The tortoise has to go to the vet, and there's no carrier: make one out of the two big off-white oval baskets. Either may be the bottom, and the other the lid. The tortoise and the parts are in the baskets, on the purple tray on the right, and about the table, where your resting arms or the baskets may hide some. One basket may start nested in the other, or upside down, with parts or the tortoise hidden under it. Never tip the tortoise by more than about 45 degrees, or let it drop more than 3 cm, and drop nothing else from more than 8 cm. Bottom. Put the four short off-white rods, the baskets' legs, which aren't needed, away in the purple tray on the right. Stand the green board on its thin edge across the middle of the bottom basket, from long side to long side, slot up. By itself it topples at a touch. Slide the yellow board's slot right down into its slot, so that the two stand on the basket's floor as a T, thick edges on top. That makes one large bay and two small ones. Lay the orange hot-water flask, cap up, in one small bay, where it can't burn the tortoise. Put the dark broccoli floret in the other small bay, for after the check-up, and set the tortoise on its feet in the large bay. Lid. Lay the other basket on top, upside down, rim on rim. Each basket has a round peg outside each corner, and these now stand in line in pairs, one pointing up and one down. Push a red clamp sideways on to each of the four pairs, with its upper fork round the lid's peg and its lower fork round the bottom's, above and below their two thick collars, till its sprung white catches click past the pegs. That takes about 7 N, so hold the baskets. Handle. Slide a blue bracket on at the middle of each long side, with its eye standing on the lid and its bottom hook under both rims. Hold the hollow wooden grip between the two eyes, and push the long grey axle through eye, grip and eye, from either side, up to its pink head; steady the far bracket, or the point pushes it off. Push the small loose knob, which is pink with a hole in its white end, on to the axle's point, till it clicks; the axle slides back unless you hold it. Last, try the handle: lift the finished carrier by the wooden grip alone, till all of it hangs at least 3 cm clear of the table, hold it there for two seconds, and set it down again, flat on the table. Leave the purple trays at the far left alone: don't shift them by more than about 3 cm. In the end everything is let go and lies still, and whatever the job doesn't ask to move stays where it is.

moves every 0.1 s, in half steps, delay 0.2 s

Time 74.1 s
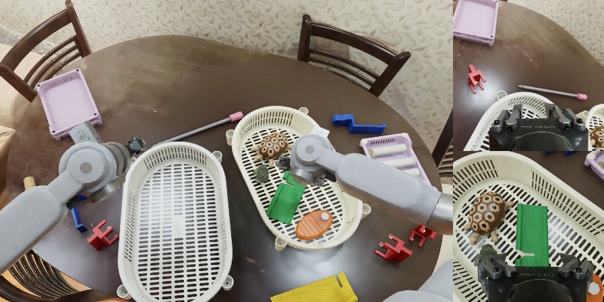C558 R549738376509593535589507456095e612649298 L437697376504576565584462539039e372646259

R506566513
R506558511
R505544509
R503536507
R501526504
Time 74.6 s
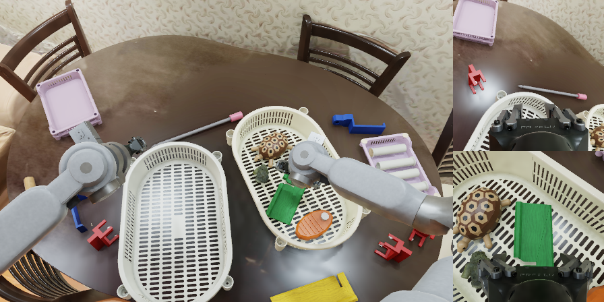C558 R550750380509593534589507456095e609653299 L437697376504576565584462539039e372646259

R502522502
R500514500
R498508498
R496504497
R496504497
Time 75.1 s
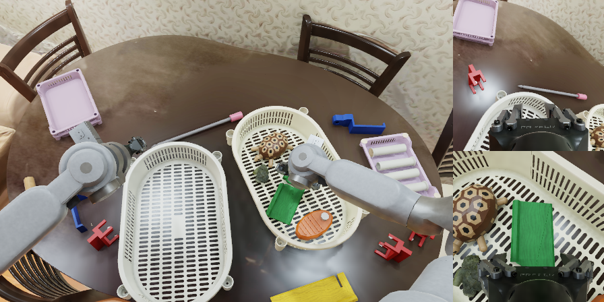C558 R551755381510593534589507456095e608655300 L437697376504576565584462539039e372646259

hold
hold
hold
hold
R500500500500500500460
R500500500500500500460
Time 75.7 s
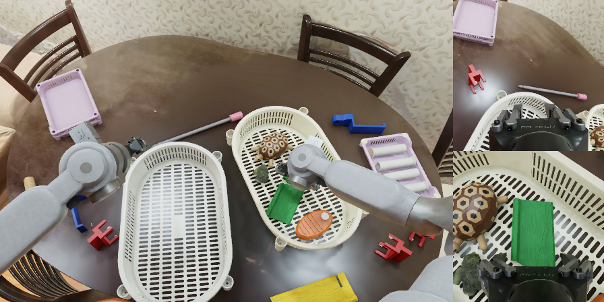C558 R550756381510594534590507456095e608656300 L437697376504576565584462539039e372646259

R500500500500500500460
R500502500500502500460
R500502500500502500460
R498500498500500500460
R498500498
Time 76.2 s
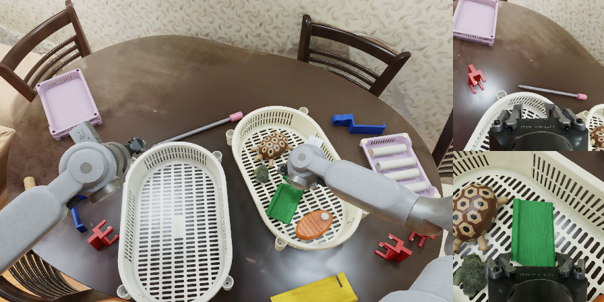C558 R550756381510593534589507455079e608655300 L437697376504576565584462539039e371646258

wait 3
R500486500 L515496492506506499492
R500472500 L531494487512512500492
R501434504 L567490467526528502494
R501400508 L595482453538540502500
R498386514 L618484437542548501500
R498390512 L627478434545552500500e486534437
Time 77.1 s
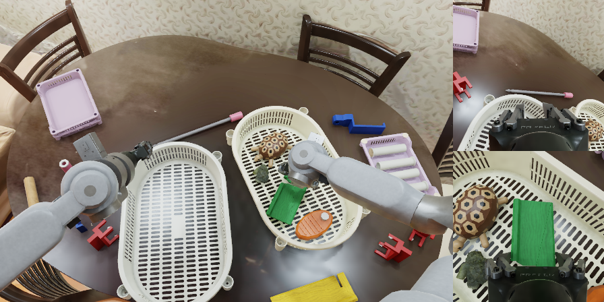C558 R550746380510594533589506455080e610652299 L448693372515562577589458516032e369648252

R482404511512496510490 L621482433542550501500e495536446
R465414514521492518490 L612482438540546501500
R444418509532486528490 L592486451535538500500
R423418509542482538490 L570492461526530500500
R420416505546480542490 L543496477516520501500
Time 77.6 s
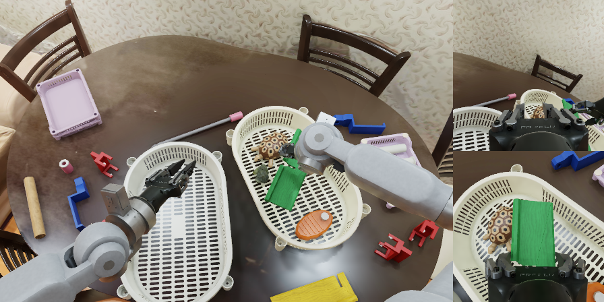C558 R542723383495588546590524463080e617643294 L478686357550529581585464460032e366654241

R416416502546480542490 L527500486510512502500
R418414504546480540490 L511502494506504501500e505512497
R415416502546480542490 L507504497e505510497
R422426503544482540490
R429434502540482537490
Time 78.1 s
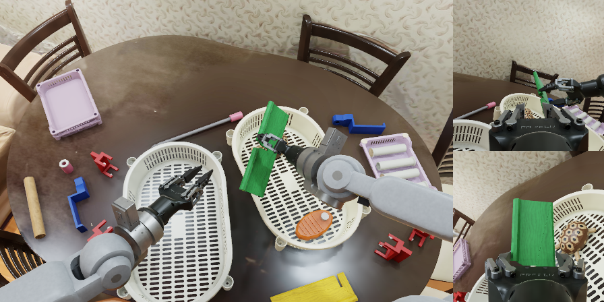C558 R519699386454550574574568500080e625637284 L484685354558522578580469449032e367656240

R442446504531486532490e490546498
R456460507524490524490e486550500
R472468509517494517490
R484480509512496510490
R495486507508500503490
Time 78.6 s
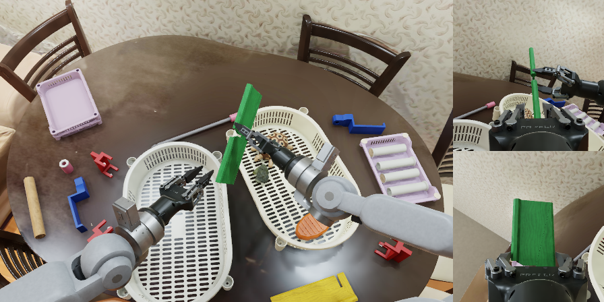C558 R503687385436515575552581528080e624643283 L485685354558522578580469449032e367656240

R501496506
R501494504
R499494504
R500494502
R500494502
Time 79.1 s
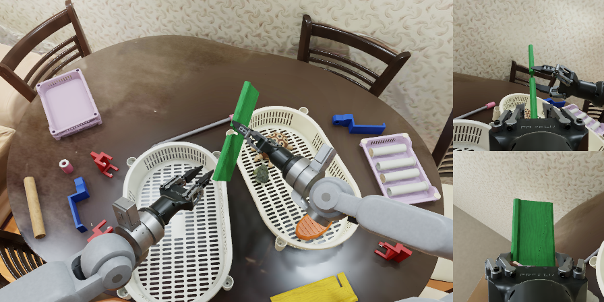C558 R503686386436512576551580530080e623645283 L485685354558522578580469449032e368657242

R499494504
R501494504
R502494502
R502494502
R501494504
R501494504
R501494504
R501494504 L510504514
R501494504 L522510526
R502494502 L533516544498500500500
R502496502 L539522557
L532518550
L520516538e530524527
L514514527e522520516
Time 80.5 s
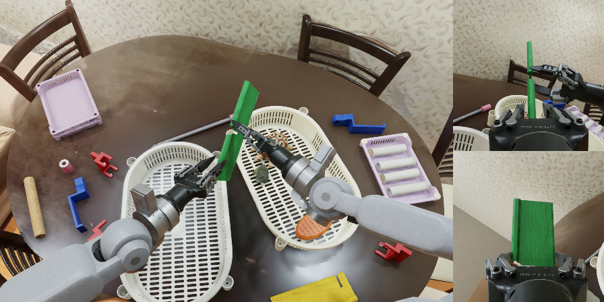C558 R503685386436512576551580531080e623645283 L493688363559522578580469449032e374661249

L513510520
L507506509
hold
hold
hold
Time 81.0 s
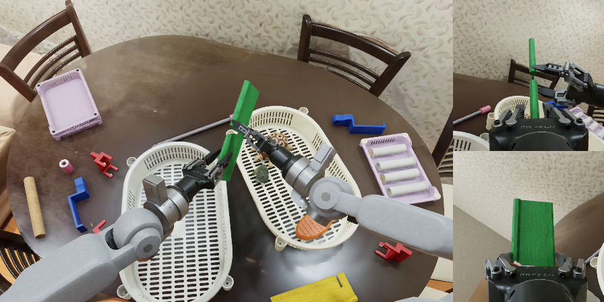C558 R503685386436512576551580531080e623645283 L496690368558523578580469449032e378664254

L500502500500500500468
L500502500500498500468
L500500500500500500480
L500502498500500500486
L498502500500500500486
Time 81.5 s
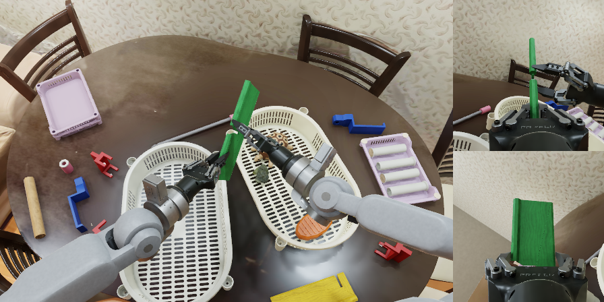C558 R503685386436512576551580531080e623645283 L496690369558523578581469450015e378664254

L498502500500500500486
L498502498
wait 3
R500500500500500500515
R500500500500500500515
R500500500500500500513
R500502500500500500505
hold
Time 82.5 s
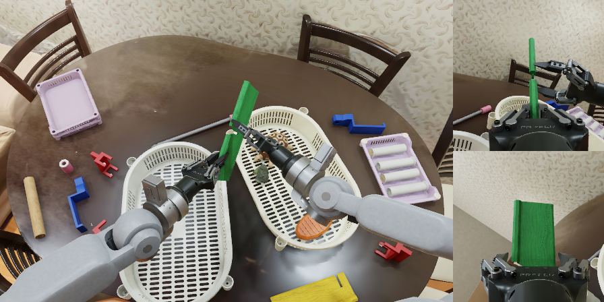C558 R503685386436512576551580531093e623645283 L495690368558523578581469450015e378664254

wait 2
R510500488
R520498475
R537498451
R550496435
R561502417494496501500
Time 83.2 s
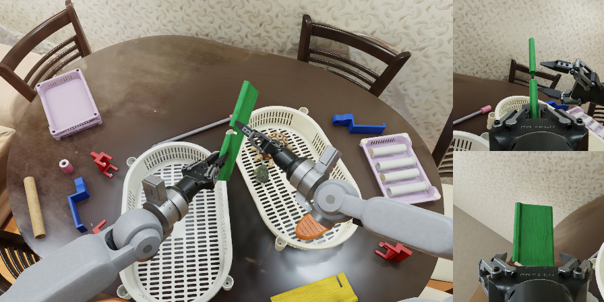C558 R507683382436510576550580532093e625638280 L495690368558523578581469450015e378664254

R566508408489494502500
R563534403479490505500 L489506494499506504490
R555556402468484507500 L478512488499514508490
R558572398460484509500 L441528476499528520490
R564574399457486513500 L419540466501540529490
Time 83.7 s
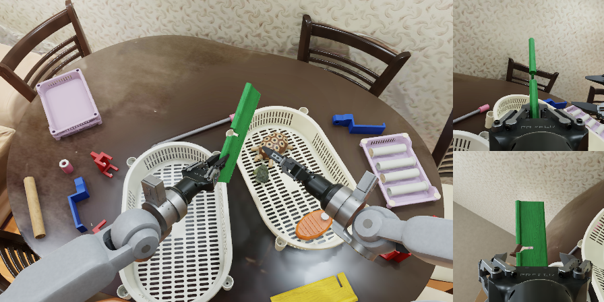C558 R522686360429516569543587524093e630614273 L494691366562524575578471445015e375660252

R566578398457492513500 L394550466500546535490
R568580400460496511500 L391552459500550536490
R563578395460498511500 L381554461500550538490e477450492
R566578398460502509500e493488519 L381558459499550540490e489460506
R565576395460506507500e492494521 L386550466500546536490
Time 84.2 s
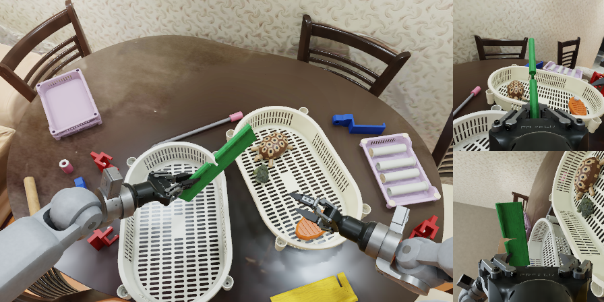C558 R537703334421527554529596494093e629602272 L473704352579546540549491414015e366646248

R565578393461506505500 L392544467500544535490
R563576393461510501500 L413540473499536528490
R565576395462512500500 L430530480498530522490
R559572390462512498500 L454520486500520514490
R563574393463514494500 L468512495501510508490e503500507
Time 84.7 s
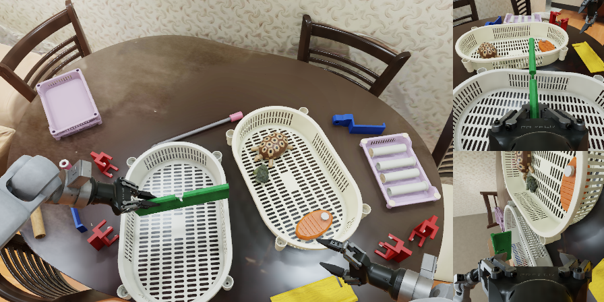C558 R551719311422539549523591464093e628602275 L451715342574567511516500401015e365638252

R558568396465514492500 L484506497499504504490
R553564402467512488500 L495498503
R542552418471510489500 L499498504
R534540433477508490500
R524528455485504493500
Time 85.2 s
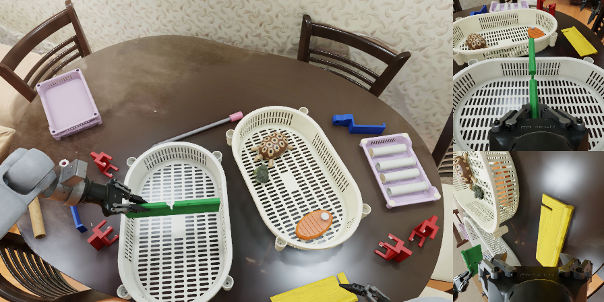C558 R566737284432560543523572435093e629606277 L446717340571571506508500400015e366637254

R516518468490502496500
R507510485
R502504490
R501502494
R501502494
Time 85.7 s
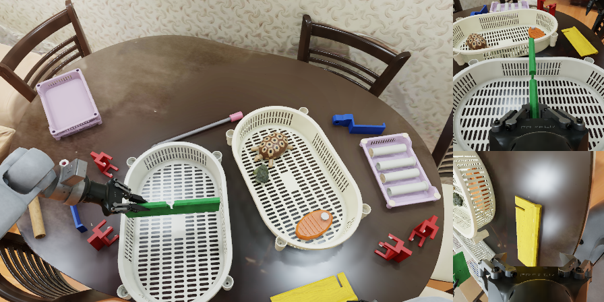C558 R570741278435565540524567430093e629607277 L446717341571571506508500400015e366637254

R501502494
R501502496
hold
hold
R500500498500500500460 L500516498502500502490
R500500498500500500460 L500532498
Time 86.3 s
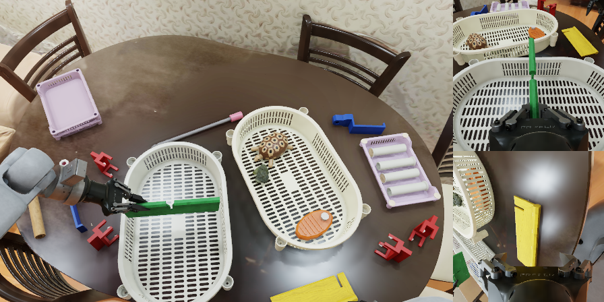C558 R570741278435565540524567430093e629608277 L446717341571571506508500400015e366638255

R500500498498500500460 L501556496
R500500498500500500460 L500572498
R489512506500500500470 L496570497
R480524513500500502482 L496562499
R463538526500500502494 L498546502
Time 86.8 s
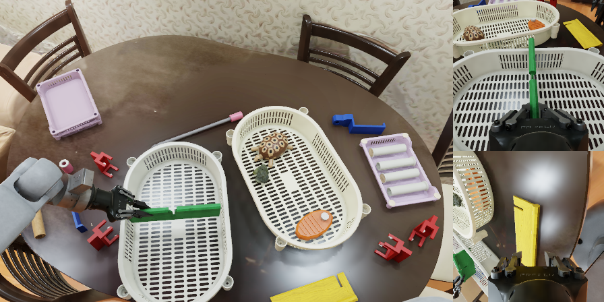C558 R570742277435566539524566429028e629609277 L446730340570571506508501400015e368642256

R454550533 L498538500
R454538531 L498528502
R465526525 L498524500e507518497
R479518517 L498514500e503514496
R483514515
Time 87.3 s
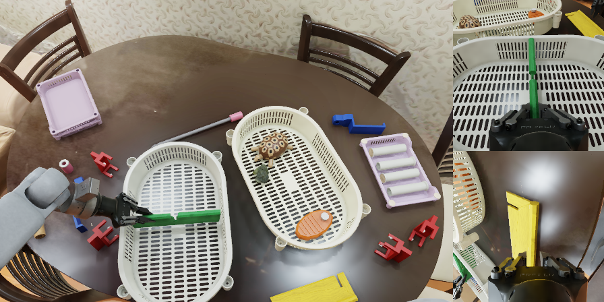C558 R560752283435566538524565428023e630617274 L446739340570571506508501400015e370646257

R488512512
R490510512
R495506507
R499504504
R501502504
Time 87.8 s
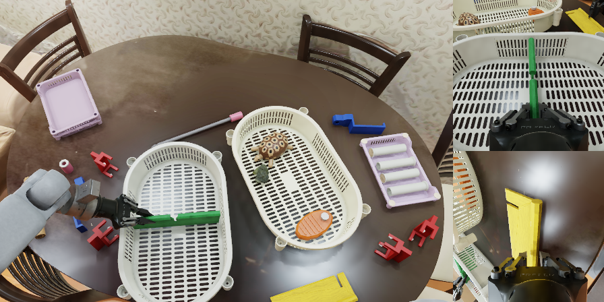C558 R557754285434565539523566429022e631620274 L446740340570571506509501400015e371647257

R502502502
R502502502
R502502502
R502502502
R502502502
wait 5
R502502502500500500478
R502502502500500500478
R499500504500500500486
R499500504500500500486
R499498504500500500486
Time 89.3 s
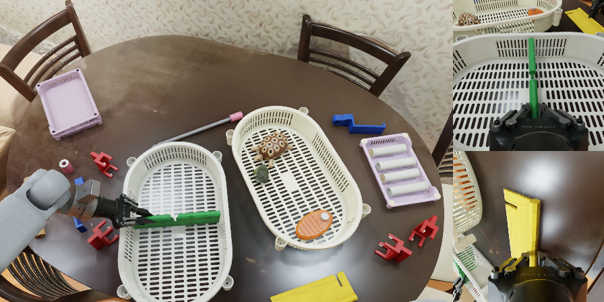C558 R557755285435565538524566428015e631620274 L446739340570571507508501400015e371647257

hold
hold
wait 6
R498484500
R498468500
R496440501504498503490
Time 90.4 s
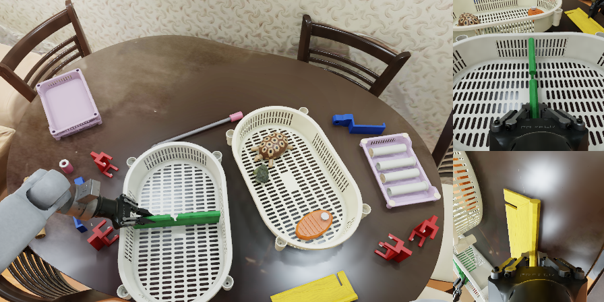C558 R558754285435566538524566428015e630619274 L446739340570571507508501400015e371647257

R494418501505496505490
R476414508516478513490
R460414520527464519490
R457416539537458523490
R454414543542454525490
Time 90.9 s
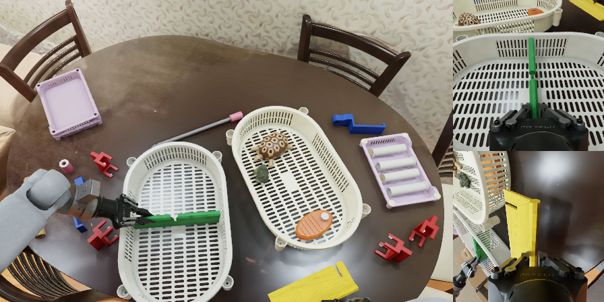C558 R552734287424554535527576441015e629608276 L446739340570571507508501400015e371647257

R451420546544454526490
R451426546547454524490
R450434546549456525490
R449440548551458525490
R447448548553460523490
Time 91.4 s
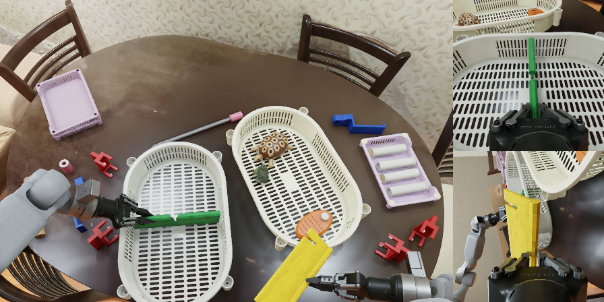C558 R540715296405526514524596483015e629608275 L446739340570571507508501400015e371647257

R447452548555462524490
R447456548555464524490
R447460550557464522490
R445462547559466520490
R445462549559468522490
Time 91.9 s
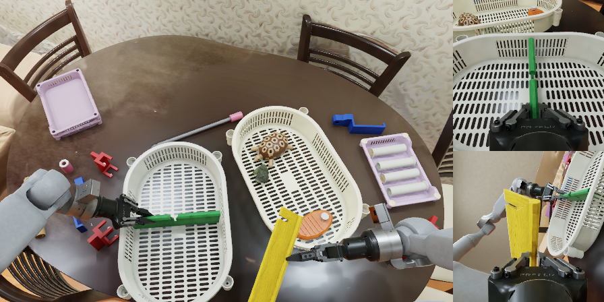C558 R527703305402507484500594535015e630625275 L446739340570571507508501400015e371647257

R443466547559468520490
R443468549562470519490
R443470547564472519490e459576540
R443474547564474517490e454566545
R442476545564476517490
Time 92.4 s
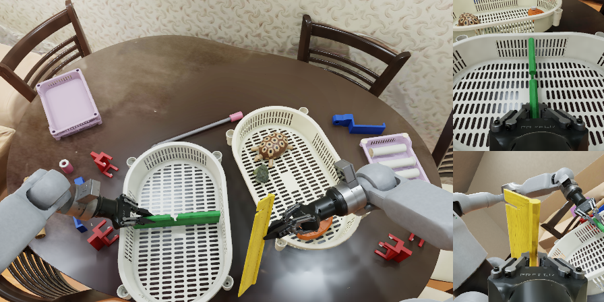C558 R512695317411509455467555577015e622646283 L446739340570571507508501400015e371647257

R444478545564476515490
R442482543565478513490
R440484544567478511490
R440488543567480509490e467492549
R438490542567482509490e474482544
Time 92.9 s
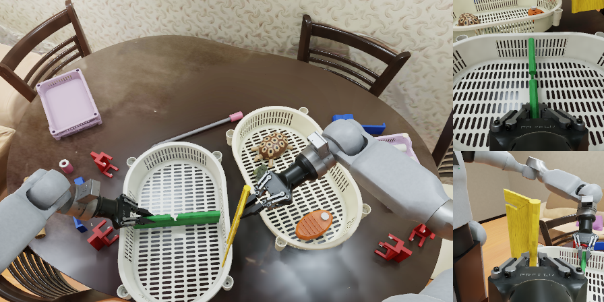C558 R499692329420530448446500584015e612655295 L446739340570571507508501400015e371647257

R443500537568484504490
R439502536568486504490
R437504534568488504490
R435506536569492502490
R433512533567494499490
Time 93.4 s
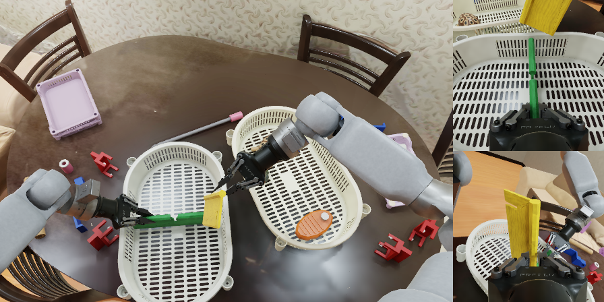C558 R484693342424557468437450560015e606654303 L446739340570571507508501400015e371647257

R434516531567496497490
R434530529566500495490
R433544525564502493490
R434556519558504492490
R436560518554506491490
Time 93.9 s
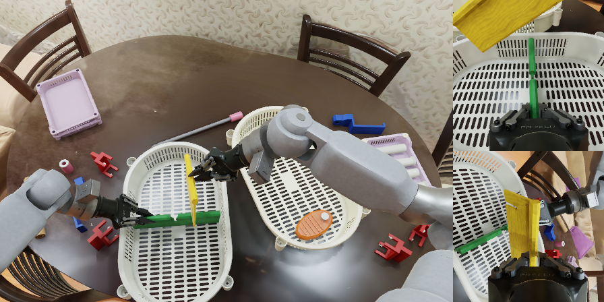C558 R469700356428569511434427519015e601659304 L446739340570571507508501400015e371647257

R445556511544506493490
R453548504533504496490
R469534503521502495490
R480526497513502498490
R492514501506502499490
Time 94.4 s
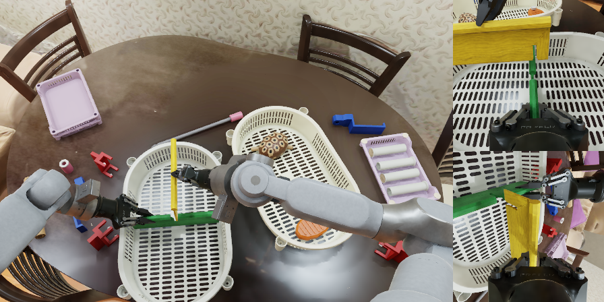C558 R457711361434563541430429495015e594667305 L446739340570571507508501400015e371647257

R495512491
R497504495
R496502497
R496502497
R498502498
R498502498
R498502498
R498502498
R498502498
R498502498
hold
R494514501
R491528503500498500490
R496542501
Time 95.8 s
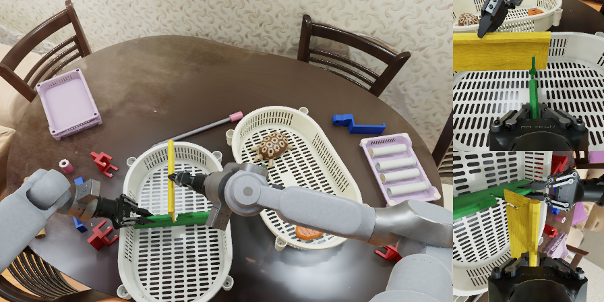C558 R456713362435561544429429493015e592669304 L446739340570571507508501400015e371647257

R500550500
R502550498
R500548498
R502536500
R502528498
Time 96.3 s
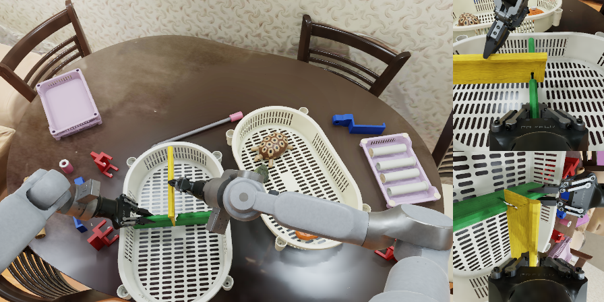C558 R455724362434561543430429493015e591672303 L446740340570571507508501400015e371647257

R500522500
R500522500
R500522500
R500524500
R500528498
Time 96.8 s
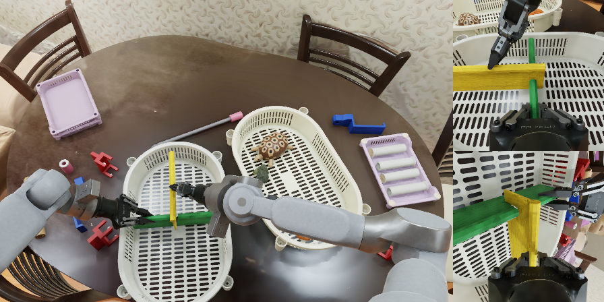C558 R455729362434561543430429493015e590673302 L446740340570571507508501400015e371647257

R502530498
R502528500
R500526500
R500514500
R500506498
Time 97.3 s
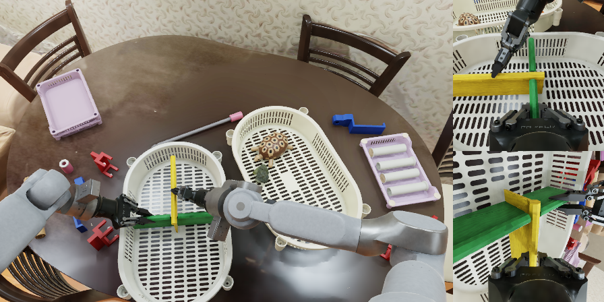C558 R455736362434562543429429493015e589675301 L446740340570571507508501400015e371647257

hold
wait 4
R502502500500500498520 L502500500500500500520
R502502500500500498520 L502500500500500500519
R500500500500500500517 L500500500500500502516
R498498500500500500505 L498500500500500502505
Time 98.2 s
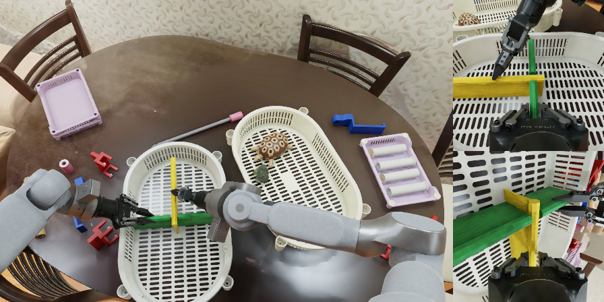C558 R456737362435562543429430493028e589675301 L446739340570571507508501400028e371647257

hold
L498504500
L498504500
R509488495 L488494498
R520480489 L478486496
R541462476 L460468497
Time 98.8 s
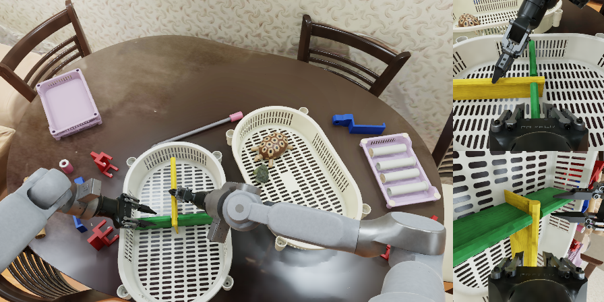C558 R456736361435562543429430493033e591674300 L446739340570571506508501400033e370646257

R554448467 L450454496
R573442464495504495500 L449452499
R589444466491508490500 L456458499
R605450477487514484500 L470472497
R619464482480518476500 L480482499
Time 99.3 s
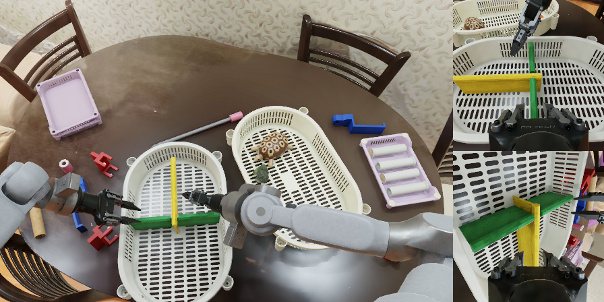C558 R472726354439566543426433498033e603666297 L435728339570572506508500400033e367642253

R623470491478524476500 L492494497
R625480493478528474500e536460480 L494498499
R627492491478532474500e530468479
R626498489475534478500
R628508487473536479500
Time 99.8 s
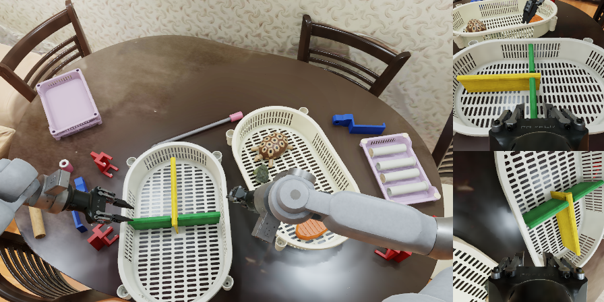C558 R504722350467587536416455530033e614653293 L433726339570572506508501400033e366640252

R629510494475538480500
R629518496475540481500
R627522495472540483500
R621530494472540487500
R614536495475538492500
